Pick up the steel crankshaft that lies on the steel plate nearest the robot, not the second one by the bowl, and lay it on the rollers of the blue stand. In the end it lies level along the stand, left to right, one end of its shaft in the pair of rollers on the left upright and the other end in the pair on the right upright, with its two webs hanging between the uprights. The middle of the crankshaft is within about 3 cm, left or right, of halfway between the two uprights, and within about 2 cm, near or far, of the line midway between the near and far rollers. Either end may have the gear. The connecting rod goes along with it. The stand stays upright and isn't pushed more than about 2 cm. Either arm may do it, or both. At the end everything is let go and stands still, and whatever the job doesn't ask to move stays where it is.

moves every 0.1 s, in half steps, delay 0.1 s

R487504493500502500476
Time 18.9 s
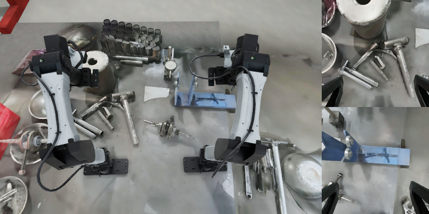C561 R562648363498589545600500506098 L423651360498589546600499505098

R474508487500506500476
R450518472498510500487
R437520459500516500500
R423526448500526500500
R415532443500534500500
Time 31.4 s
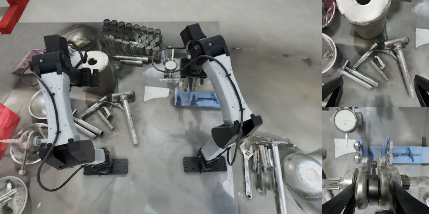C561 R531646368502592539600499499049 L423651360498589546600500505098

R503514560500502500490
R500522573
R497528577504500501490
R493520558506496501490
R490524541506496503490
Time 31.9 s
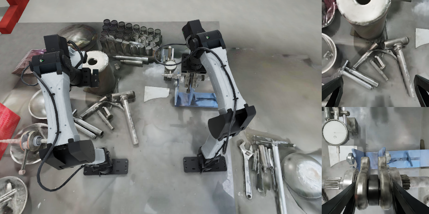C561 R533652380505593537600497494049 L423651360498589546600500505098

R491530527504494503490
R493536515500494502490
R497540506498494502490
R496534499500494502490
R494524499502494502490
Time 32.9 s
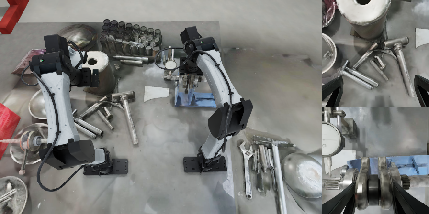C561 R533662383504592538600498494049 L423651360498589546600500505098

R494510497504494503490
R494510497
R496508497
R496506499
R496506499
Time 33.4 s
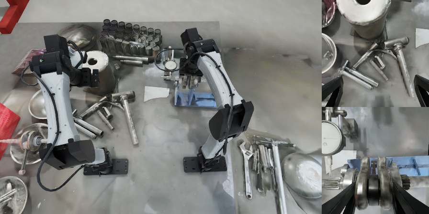C561 R533662383503592538600498495049 L423651360498589546600500505098

R496506499
R496506499
R496506499
R496506499
R498506500
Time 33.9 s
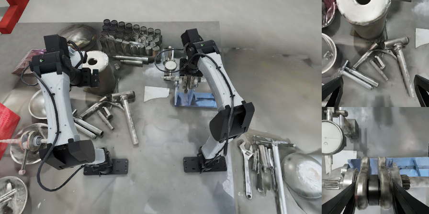C561 R532662383503592540600498497049 L423651360498589546600500505098

R498506500
R498504500
R498504500
R498504500
R498504500
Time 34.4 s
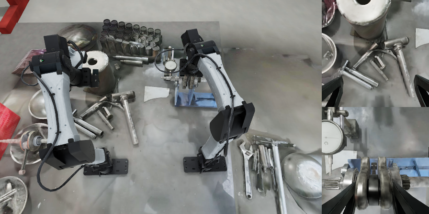C561 R532662383503592540600498497049 L423651360498589546600500505098

R498504500
R498504500
R498504500
R498504500
R498504500
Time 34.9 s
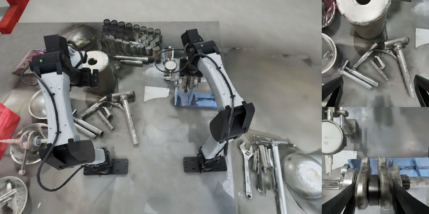C561 R532662383503592540600498497049 L423651360498589546600500505098

R498504500
R498504500
R498504500
R498504500
R498504500
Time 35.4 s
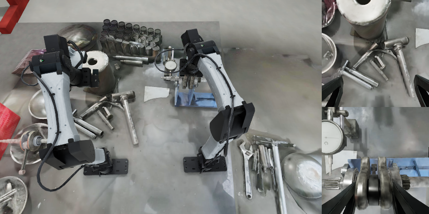C561 R532662383503592540600498497049 L423651360498589546600500505098

R498504500
R498504500
hold
hold
hold
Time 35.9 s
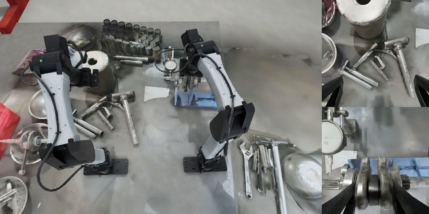C561 R532662383503592540600498497049 L423651360498589546600500505098

hold
hold
R500504500498502500520
R500504500498502500520
R500504498498500500518
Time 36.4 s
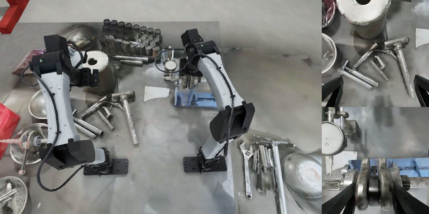C561 R531656389499585553600505494067 L423651360498589546600500505098

R511538463475496491500
R517568446460494486500
R515574444456494485500
R515556442458494486530
R515532442460496486530
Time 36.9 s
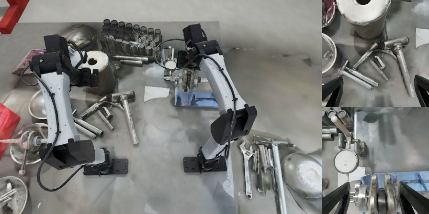C561 R531657389499586551600504495089 L423651360498589546600500505098

R513482433467496490517
R511438425477496491500
R513436405479498492500
R512458386473498491500
R512490388469498490500
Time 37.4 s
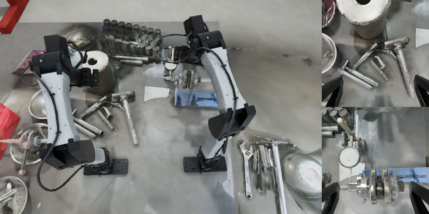C561 R530645384499587550600503497097 L423651360498589546600500505098

R516494395473500491500
R521498414477502491500
R522500431481504492500
R519502443483502493500
R518502449483502491500
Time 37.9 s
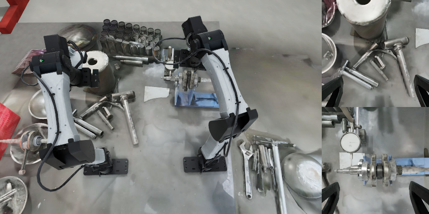C561 R530645379499589546600503497097 L423651360498589546600500505098

R518502449485502491500
R518502451485502491500
R517504454485502493500
R516506460487500493500
R512508470489500496500
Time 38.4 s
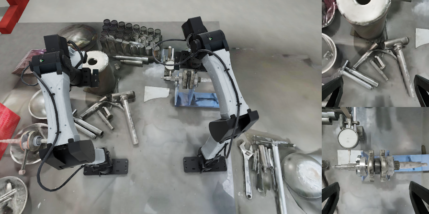C561 R531644375501590544600501496097 L423651360498589546600500505098

R509508477491500496500
R505508487493500496500
R501508494
R498506500
R497504504
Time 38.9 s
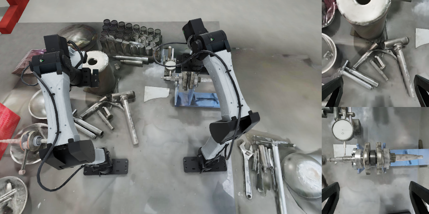C561 R532644372503591540600499496097 L423651360498589546600500505098

R499504506
R499504506
R499504506
R499504504
R499504504
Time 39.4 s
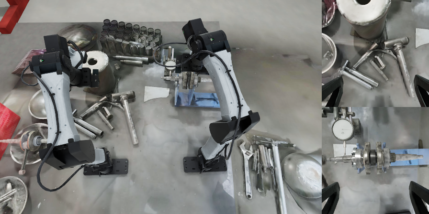C561 R532644372503591540600499496097 L423651360498589546600500505098

R499504504
R499504504
R499504504
R500504502
hold
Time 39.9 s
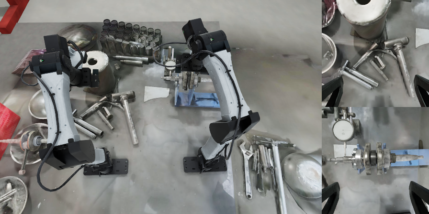C561 R532644372503591541600499496097 L423651360498589546600500505098

hold
hold
hold
hold
hold
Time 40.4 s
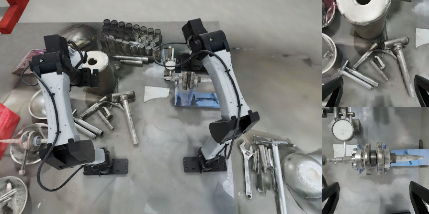C561 R532645372503591540600499496097 L423651360498589546600500505098

hold
hold
hold
hold
hold
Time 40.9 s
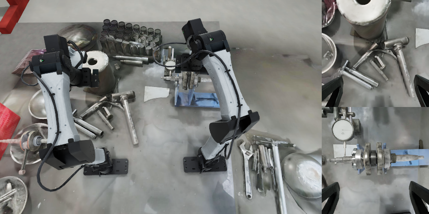C561 R532645372503591540600499496097 L423651360498589546600500505098

hold
hold
hold
hold
hold
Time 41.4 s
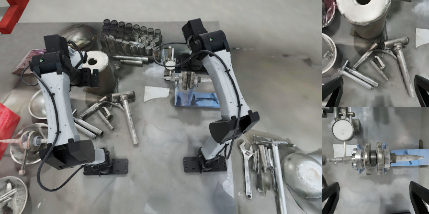C561 R532645372503591540600499496097 L423651360498589546600500505098

done
